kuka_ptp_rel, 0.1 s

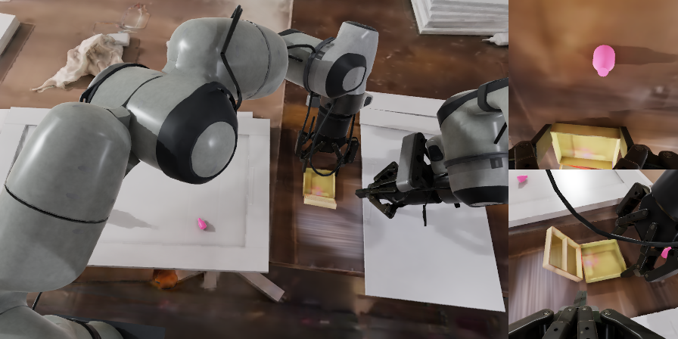R joints 25 9 -33 -152 73 132 -151, 394 -224 71, 13 64 -75, 98 -20 0, 0. L joints -22 60 -22 -70 4 103 -42, 472 -138 9, -47 4 -88, 3 -100 -6, 75. Camera 2 11 865, 47 1 -88, 11 -99 4

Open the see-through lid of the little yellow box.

R: PTP_REL {A1 -0.05, A2 -0.01, A3 0.02, A4 0.02, A5 -0.01, A6 -0.02, A7 0.00}
R: GRIP(0.2)
L: GRIP(63.8)
